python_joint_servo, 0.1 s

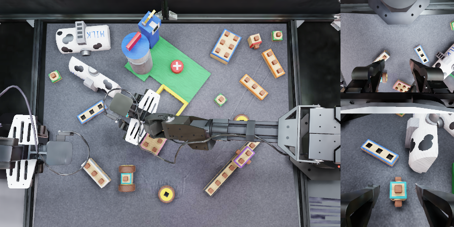R joints -5 28 -1 -38 22 49, 105 128 70, 28 63 -72, 91 -41 0, 53. L joints -5 -36 38 1 88 -4, -7 305 192, 0 -1 -100, 100 -1 0, 53. Camera 2 -9 844, 12 0 -99, 0 -100 0
right.servo_j([-0.084, 0.484, -0.016, -0.661, 0.384, 0.861])
right.gripper.move(0.053)
left.servo_j([-0.089, -0.631, 0.657, 0.011, 1.534, -0.065])
left.gripper.move(0.053)

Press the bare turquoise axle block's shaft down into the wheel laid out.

right.servo_j([-0.090, 0.505, -0.030, -0.684, 0.364, 0.877])
right.gripper.move(0.054)
left.gripper.move(0.054)
